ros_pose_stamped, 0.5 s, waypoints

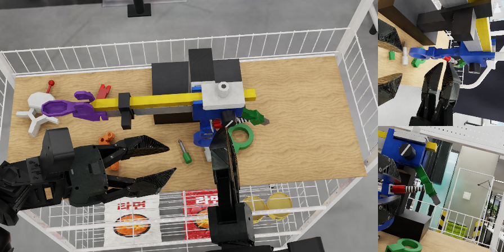R 523 -40 123, 100 0 8, 8 -28 -96, 21. L 507 56 79, 24 -91 -34, -97 -26 0, 35. Camera 239 38 774, 43 -3 -90, -8 -100 0
right_pose: {position: {x: 0.5231, y: -0.0399, z: 0.1231}, orientation: {x: -0.542, y: 0.405, z: -0.590, w: 0.440}}
right_gripper: {position: 0.0213}
left_pose: {position: {x: 0.5066, y: 0.0559, z: 0.0791}, orientation: {x: 0.649, y: -0.497, z: 0.456, w: 0.351}}
left_gripper: {position: 0.0348}

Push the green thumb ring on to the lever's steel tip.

right_pose: {position: {x: 0.5062, y: -0.0465, z: 0.0992}, orientation: {x: -0.669, y: 0.349, z: -0.566, w: 0.332}}
right_gripper: {position: 0.0271}
left_pose: {position: {x: 0.5060, y: 0.0562, z: 0.0784}, orientation: {x: 0.649, y: -0.497, z: 0.456, w: 0.350}}
left_gripper: {position: 0.0362}
